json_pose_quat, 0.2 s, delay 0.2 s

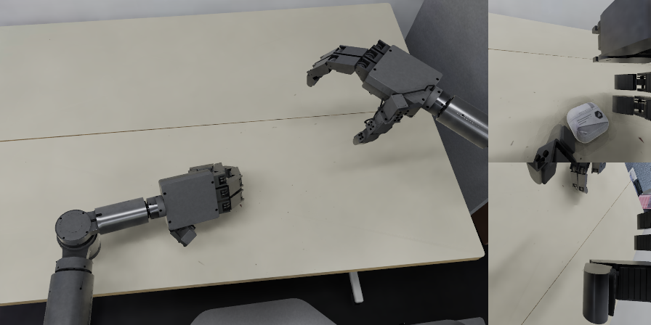R 510 -215 231, 0 42 -91, -96 -24 -11, 122, tips -61 -30 152, -103 -170 146, -76 -186 143, -6 -90 64. L 458 86 42, 53 15 -84, 49 -86 16, 68, tips -58 73 135, -70 148 128, -49 175 130, -11 105 32. Camera 58 47 887, 48 -6 -88, -12 -99 0
{"right": {"position": [0.510, -0.215, 0.231], "rotation": [0.171, -0.776, 0.593, 0.131], "gripper": 0.122, "thumb": [-0.061, -0.030, 0.152], "index": [-0.103, -0.170, 0.146], "middle": [-0.076, -0.186, 0.143], "ring": [-0.006, -0.090, 0.064]}, "left": {"position": [0.458, 0.086, 0.042], "rotation": [0.003, 0.920, 0.269, 0.285], "gripper": 0.068, "thumb": [-0.058, 0.073, 0.135], "index": [-0.070, 0.148, 0.128], "middle": [-0.049, 0.175, 0.130], "ring": [-0.011, 0.105, 0.032]}}

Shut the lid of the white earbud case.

{"right": {"gripper": 0.124, "index": [-0.104, -0.171, 0.146], "ring": [-0.006, -0.090, 0.065]}, "left": {"position": [0.452, 0.084, 0.059], "rotation": [0.003, 0.920, 0.266, 0.288], "gripper": 0.071, "index": [-0.070, 0.147, 0.128]}}
